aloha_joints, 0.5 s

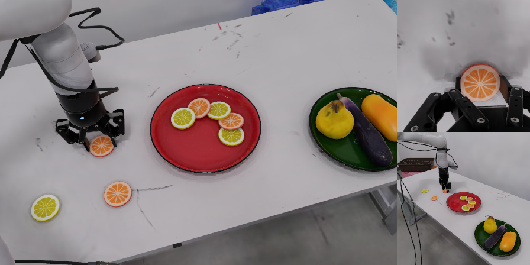R joints 67 40 117 -96 -56 -78 44, 411 340 9, 0 0 -100, 36 -93 0, 57. Camera -2 3 707, 56 15 -81, 19 -98 -4
[1.165, 0.705, 2.038, -1.682, -0.984, -1.354, 0.761, 0.65]

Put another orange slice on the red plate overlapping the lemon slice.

[1.196, 0.804, 2.092, -1.694, -0.924, -1.361, 0.856, 0.52]
